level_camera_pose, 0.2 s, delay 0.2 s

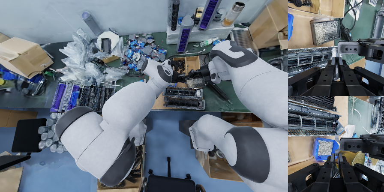R 178 738 300, -71 70 3, -70 -71 3, 6. L 144 734 273, 70 71 -4, 71 -70 0, 5. Camera 939, -17 96 23, 98 17 0
R544685325429570503430429503006 L536683318570571496571430500005

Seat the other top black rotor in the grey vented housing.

R545685325429570503430429502018 L536683318570571496571430500000
